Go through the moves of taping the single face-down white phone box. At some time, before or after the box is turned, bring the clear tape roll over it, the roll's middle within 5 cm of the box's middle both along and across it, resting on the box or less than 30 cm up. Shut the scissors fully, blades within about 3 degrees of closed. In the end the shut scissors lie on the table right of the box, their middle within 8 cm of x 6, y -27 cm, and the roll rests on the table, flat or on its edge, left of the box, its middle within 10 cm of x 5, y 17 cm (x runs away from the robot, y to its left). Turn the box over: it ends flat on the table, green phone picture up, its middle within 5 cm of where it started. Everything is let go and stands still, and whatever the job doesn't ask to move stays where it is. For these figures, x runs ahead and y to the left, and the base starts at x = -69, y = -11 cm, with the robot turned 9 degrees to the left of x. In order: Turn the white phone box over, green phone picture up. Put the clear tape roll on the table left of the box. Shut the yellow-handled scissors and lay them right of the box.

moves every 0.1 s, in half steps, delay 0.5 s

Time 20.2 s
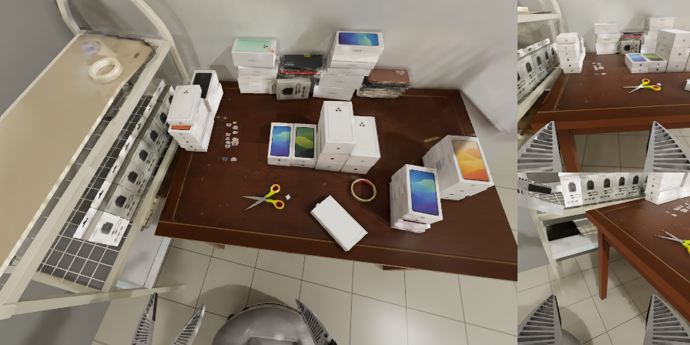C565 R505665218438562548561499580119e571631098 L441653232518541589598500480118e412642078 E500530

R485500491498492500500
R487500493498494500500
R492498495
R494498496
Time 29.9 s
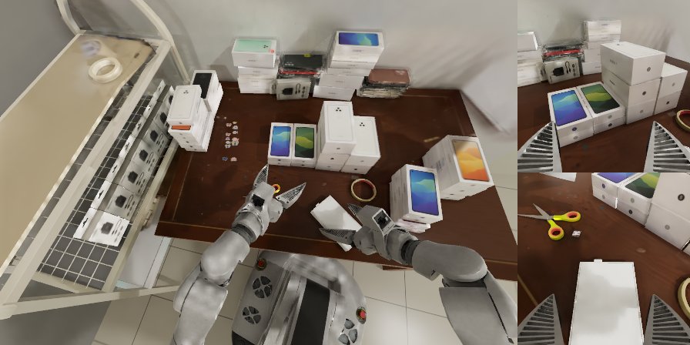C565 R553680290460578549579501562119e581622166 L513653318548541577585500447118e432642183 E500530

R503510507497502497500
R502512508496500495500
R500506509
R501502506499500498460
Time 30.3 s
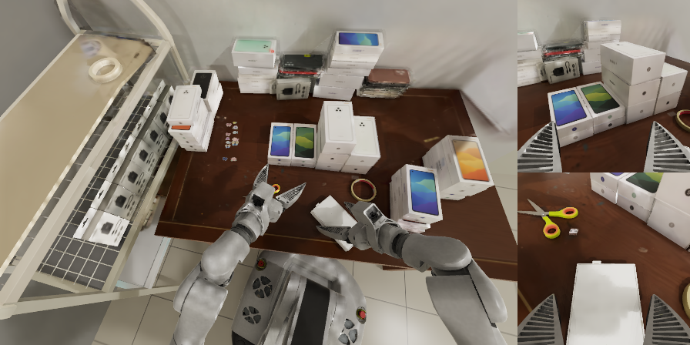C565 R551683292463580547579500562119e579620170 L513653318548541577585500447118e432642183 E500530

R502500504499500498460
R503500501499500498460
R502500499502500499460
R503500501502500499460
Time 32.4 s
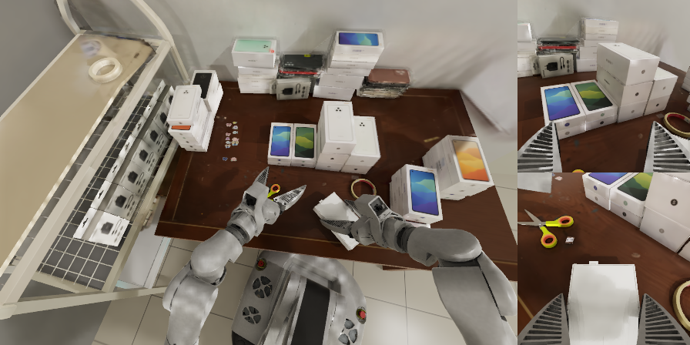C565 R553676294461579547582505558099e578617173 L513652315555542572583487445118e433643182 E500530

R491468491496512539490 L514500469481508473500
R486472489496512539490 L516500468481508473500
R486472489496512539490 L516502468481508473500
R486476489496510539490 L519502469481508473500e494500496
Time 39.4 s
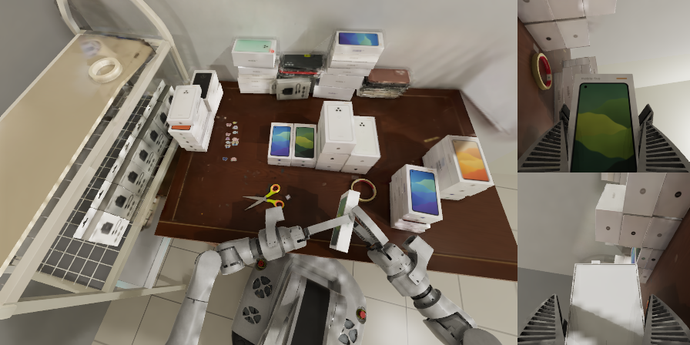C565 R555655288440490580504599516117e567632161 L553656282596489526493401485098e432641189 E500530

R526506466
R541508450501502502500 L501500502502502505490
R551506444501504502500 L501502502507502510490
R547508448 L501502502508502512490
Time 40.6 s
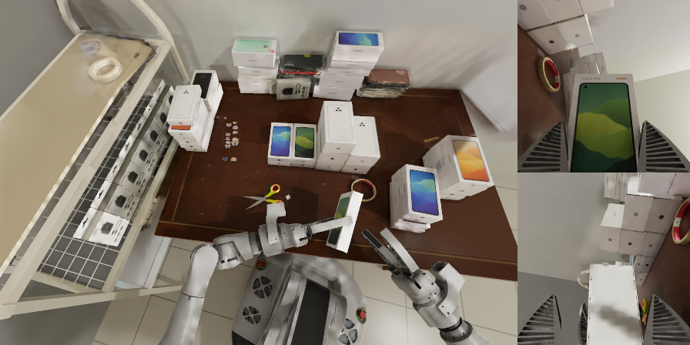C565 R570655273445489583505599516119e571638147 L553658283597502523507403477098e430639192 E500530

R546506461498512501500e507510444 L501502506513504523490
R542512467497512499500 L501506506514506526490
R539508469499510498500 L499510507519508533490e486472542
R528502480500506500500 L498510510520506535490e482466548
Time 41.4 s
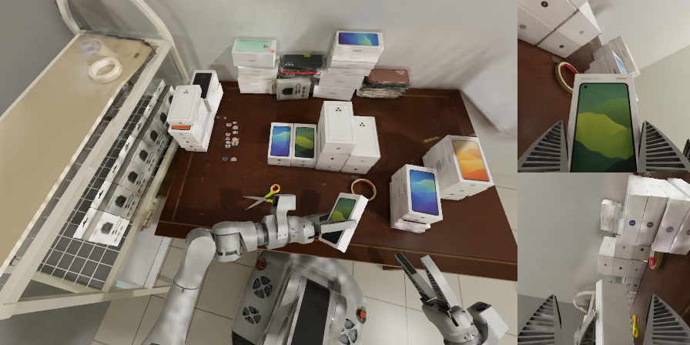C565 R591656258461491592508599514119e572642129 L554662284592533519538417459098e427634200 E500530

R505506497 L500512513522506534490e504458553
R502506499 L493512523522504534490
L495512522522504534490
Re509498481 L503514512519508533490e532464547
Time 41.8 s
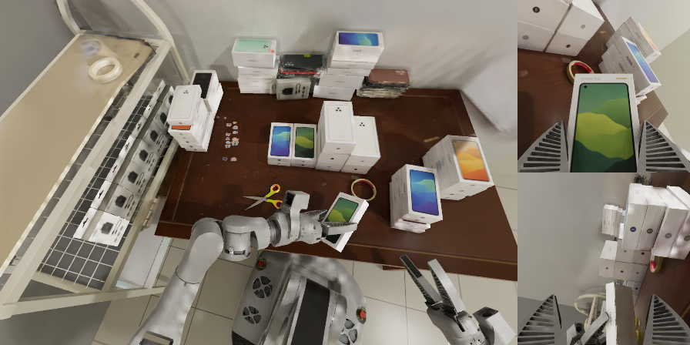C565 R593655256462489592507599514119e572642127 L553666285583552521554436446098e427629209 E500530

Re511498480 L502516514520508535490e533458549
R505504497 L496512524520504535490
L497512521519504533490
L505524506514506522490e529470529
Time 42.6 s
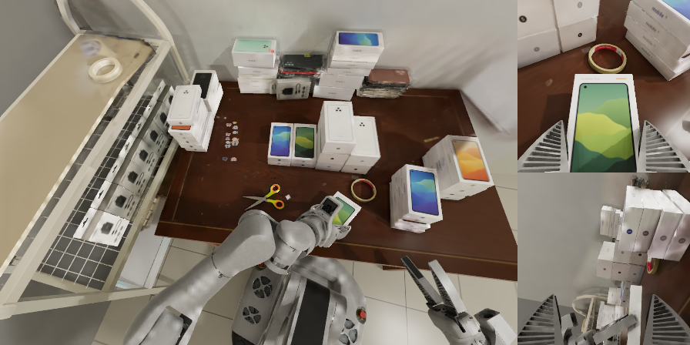C565 R594656256463490592508599514119e575642124 L552677289550580534569486429097e438617225 E500530

Re506498489 L496504506e492490506
R504502498 L494502507503498501523e493490508
L494502505501498502523
L494502505500498500521
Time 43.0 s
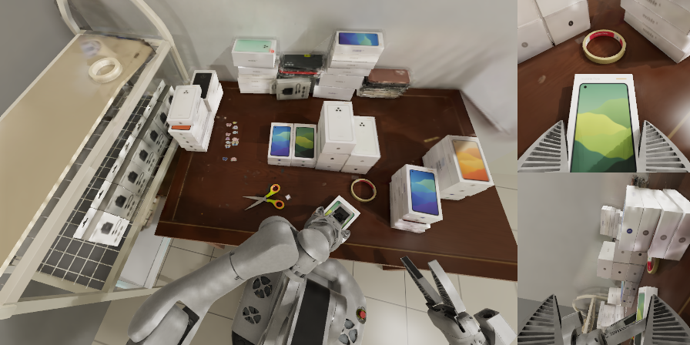C565 R594656256463490592508599514119e575642123 L554683288543583536568497426097e442613229 E500530

L496500502500500500506
L497498503
hold
hold
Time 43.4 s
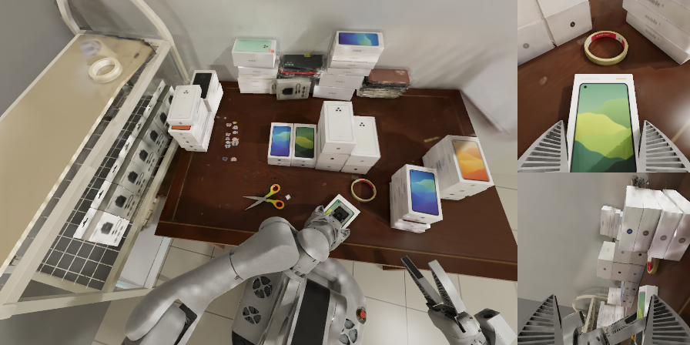C565 R594656256463490592508599514119e576642122 L554684289543582537568497427106e441612230 E500530

L498478501505500496500
L500454500510500489500
L518444505515500484500
L531444510518498481500e474502492
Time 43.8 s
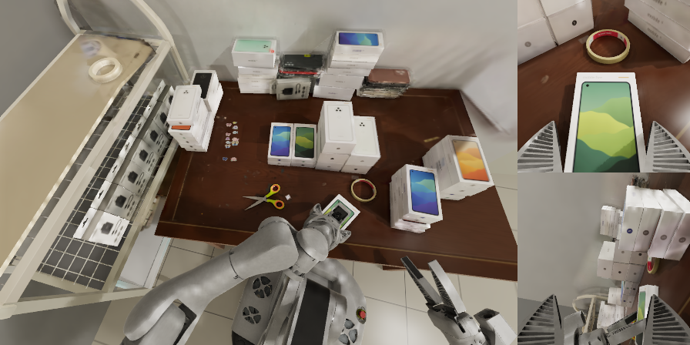C565 R594656256463490592508599514119e576642122 L553684290543582537568497427117e440612230 E500530

L528458509513498485500e483498497
L537486514511500491460
L558502522511500491460
L570504523510498489460
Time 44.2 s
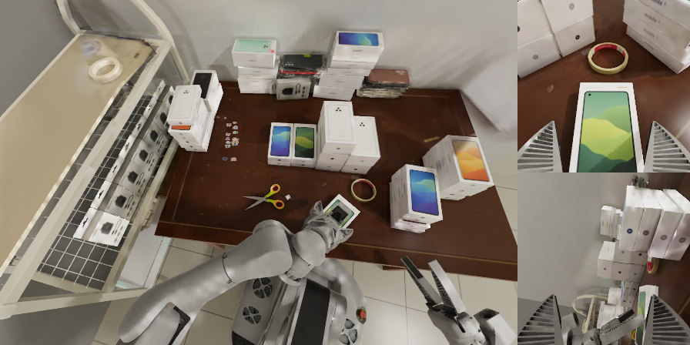C565 R594656256463490592508599514119e576642122 L554678290547578541568498427117e437612229 E500530

L565500523508498490470
L558500517507500490479
Re506498489 L549498515507500490494
Re506498489 L539498513506498493500
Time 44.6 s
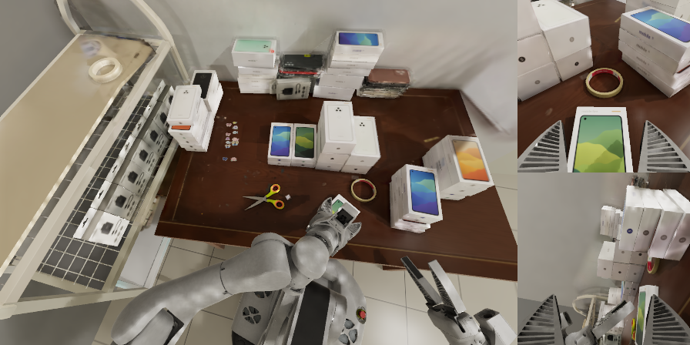C565 R594656256463490592508599514119e576642122 L561672293553569549569498427088e436613228 E500530

R504502500 L531500510505498496500
L527498507
L522498505503500497500
L520498506
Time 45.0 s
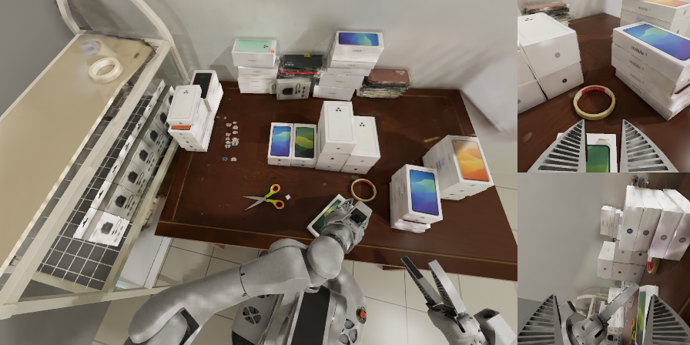C565 R594656256463490592508599514119e576642122 L573672297557562553569498428044e443615228 E500530

L517500503503502497500
L515498504
L513500505504500498500
L514500507e515508493
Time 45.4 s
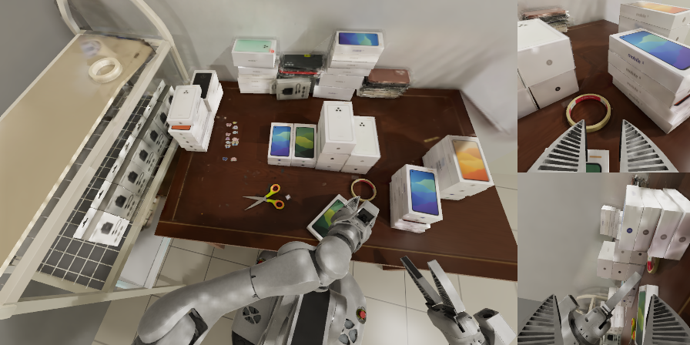C565 R594656256463490592508599514119e576642121 L578673299559559555570498428044e447615228 E500530

L512498501
L505502497
L501504497
hold
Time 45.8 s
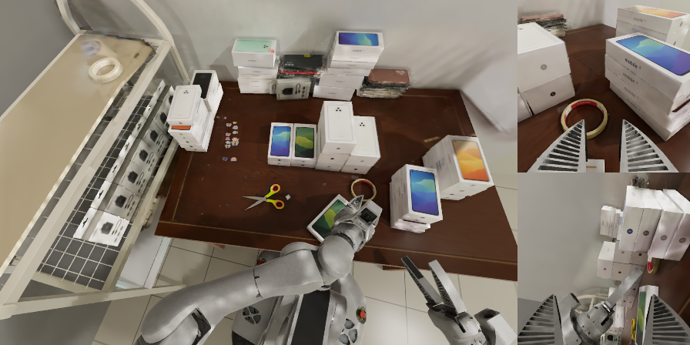C565 R594656256463490592508599514119e577641121 L581673300560557556569498428044e449615228 E500530

hold
hold
L513518514
L528534527
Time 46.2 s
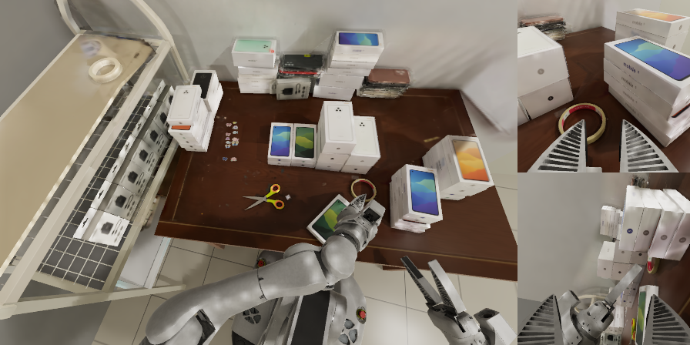C565 R594656256463490592508599514119e577641121 L583672300560556556569498428044e450616227 E500530

L524520520
L522514519
L523518520
L522518519
L520512515
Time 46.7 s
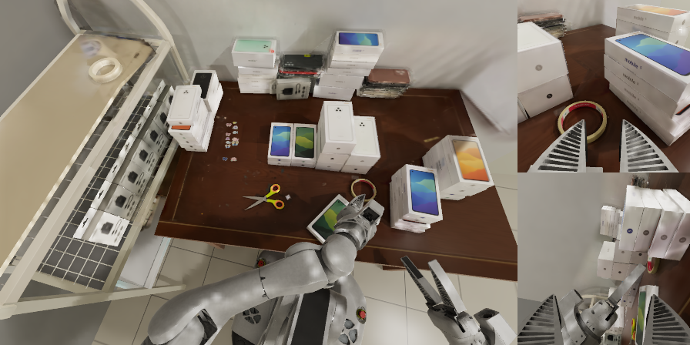C565 R594656256463490592508599514119e577641121 L584676302560557556569498428044e452616227 E500530

L518510511
L516508510
L511502506
L510500507
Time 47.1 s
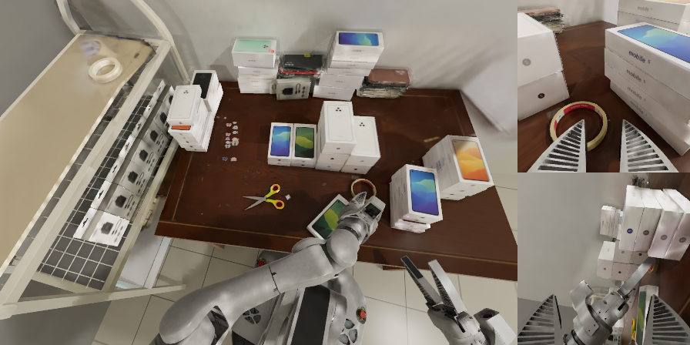C565 R594656256463490592508599514119e577641121 L588681306560557556569498428044e458614228 E500530

L510502507
L510504508
L510504508
L510502507
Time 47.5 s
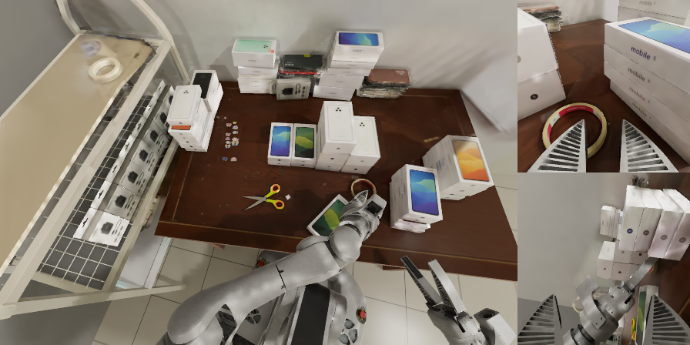C565 R594656256463490592508599514119e577641121 L590683308560557556570498428044e462613228 E500530

L507498501502500499495
L504498500502500499495
L503498501502500499490
L502498499500500500490
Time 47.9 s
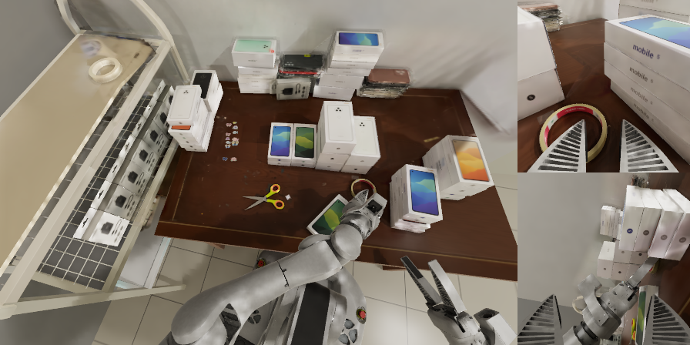C565 R594656256463490592508599514119e577641121 L592685309560557556570498428044e464612228 E500530

L502500499500500500490
L502500499500500500490
L502500499500500500490
L500500500500500500490
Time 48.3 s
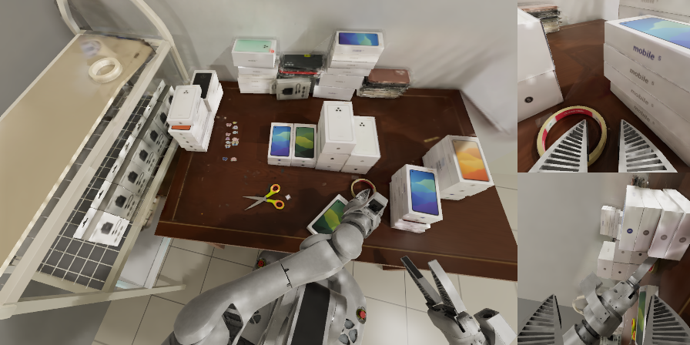C565 R594656256463490592508599514119e577641121 L592685310560557557570498428039e465612228 E500530

L500500500500500500490
L500498500500500500492
L500498500500500500494
L500498500500500500495
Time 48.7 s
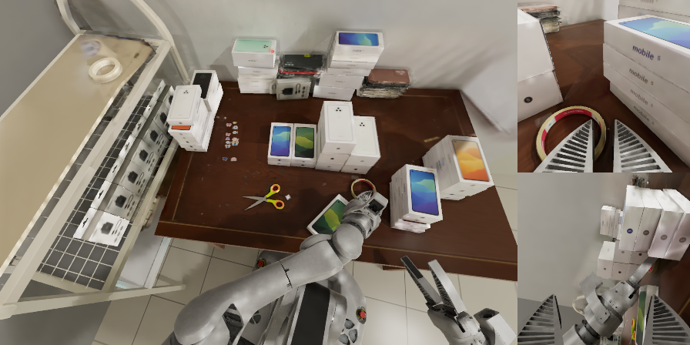C565 R594656256463490592508599514119e577641121 L593685310560557557569498428022e466612228 E500530

L500500500500500500495
L500500500499500498495
L500500500500500500495
L500500500500500500505
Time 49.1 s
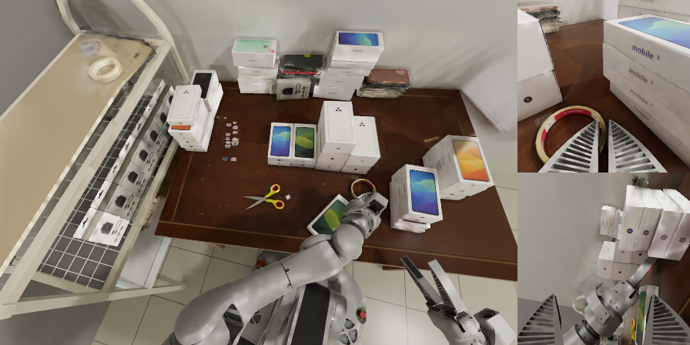C565 R594656256463490592508599514119e577641121 L593685310560557557570498428008e466612228 E500530

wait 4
L497480497
L495458494
L477440484
L463432473500498500500
L448460462500496500500
L442490454500494500500
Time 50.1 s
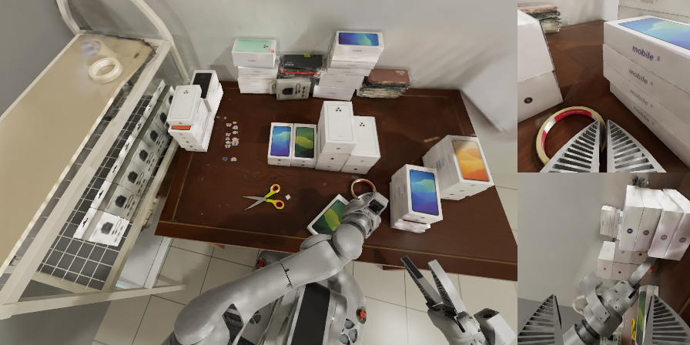C565 R594656256463490592508599514119e577641121 L593684310560556557569498428006e465612228 E500530

L444508455499494503500
L444510455499494503500
L441508452
L443510453498496501500e452538458
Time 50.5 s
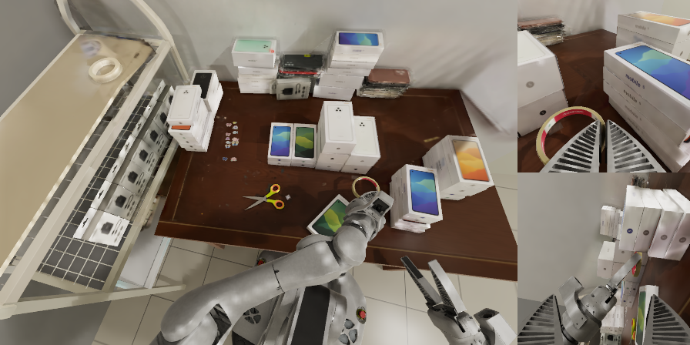C565 R594656256463490592508599514119e577641121 L589671306560555558570498429006e457614229 E500530

L447510461498494501500e460538457
L456512461
L463508468499496503500
L468506477
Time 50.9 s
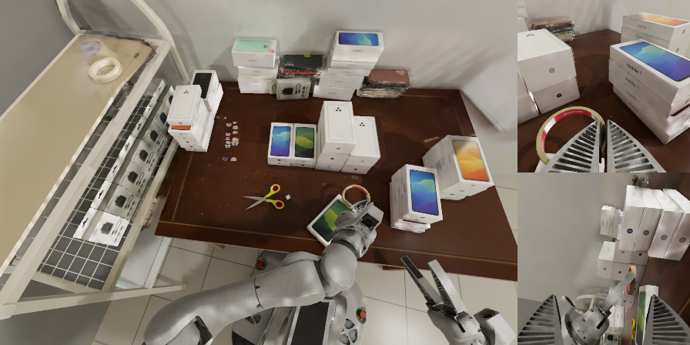C565 R594656256463490592508599514119e577641121 L578670297558555560573498432006e447620224 E500530

L476506480
L483506492e491518476
L486504493e496520473
L491504484500498500500
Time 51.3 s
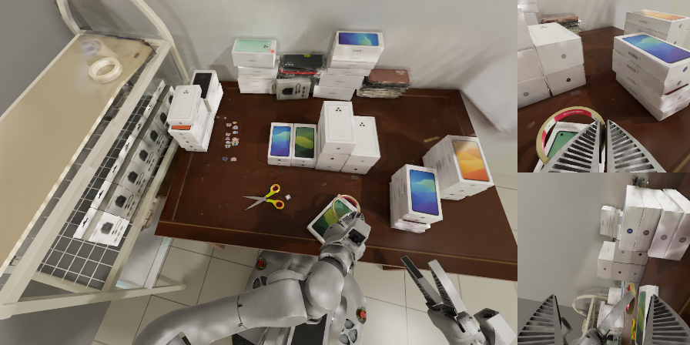C565 R594656256463490592508599514119e577641121 L569670290556556562575498434006e440626217 E500530

L488504488
L487500495
L486498498
L486500498e496514478
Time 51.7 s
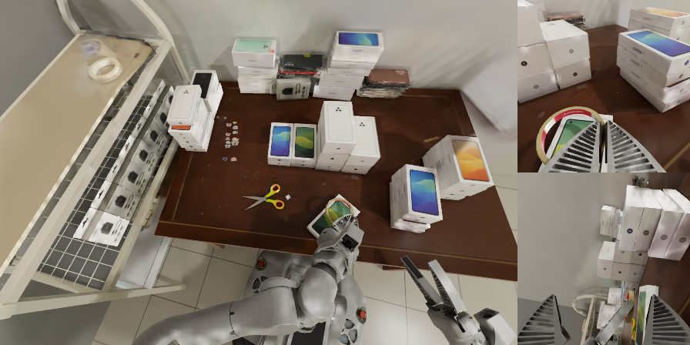C565 R594656256463490592508599514119e577641121 L564671287555556562576498435006e437628214 E500530

L486502498e500518476
L497504493
L499502498
L497500503
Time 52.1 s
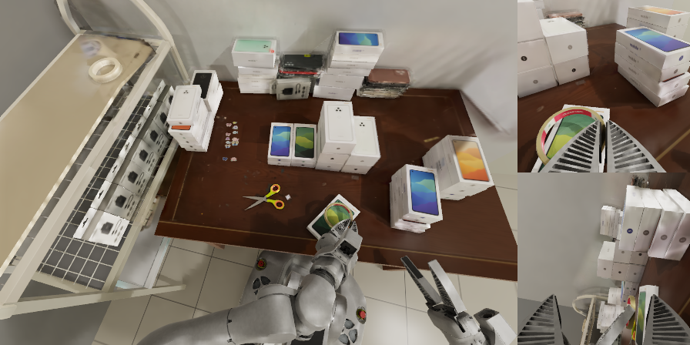C565 R594656256463490592508599514119e577641121 L563671284555556562576498435006e436630211 E500530

L495500504
L495500504
hold
hold
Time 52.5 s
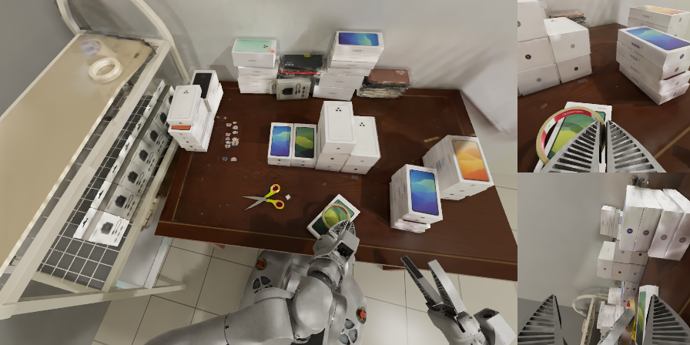C565 R594656256463490592508599514119e577641121 L562671283554556562576498436006e435632208 E500530

hold
L475500513500496500500
L452500524500492500500
L437506527498492501500
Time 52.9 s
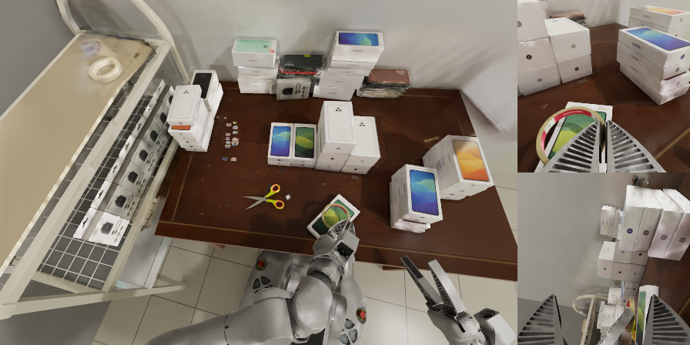C565 R594656256463490592508599514119e577641121 L561671284554556563577498436006e435632207 E500530

L435508526497494499500
L434508528500494500500e461502476
L457508516e478506477
L457510511498496501500
L445506523497494499500
L434508528498494501500
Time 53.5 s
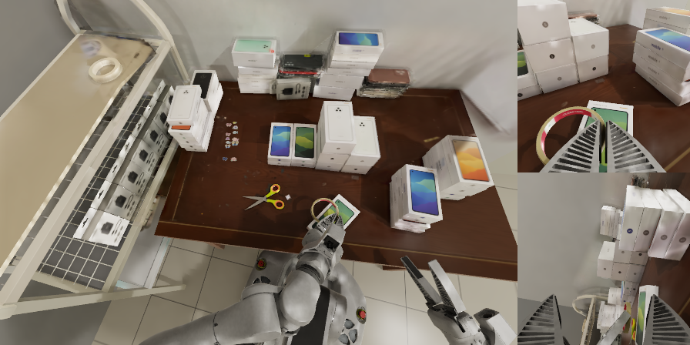C565 R594656256463490592508599514119e577641121 L551671289551556565580498440006e430632206 E500530

L457508516
L457504517499496498500
L445502525499492498500
L436506527497492499500
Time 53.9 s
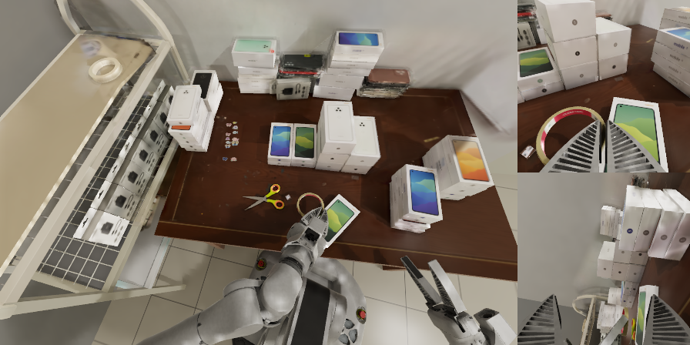C565 R594656256463490592508599514119e577641121 L540671295548556568582498443006e423631203 E500530

L458506515
L456506518500496500500e480496485
L445506525500494500500e476496482
L434508528500492500500
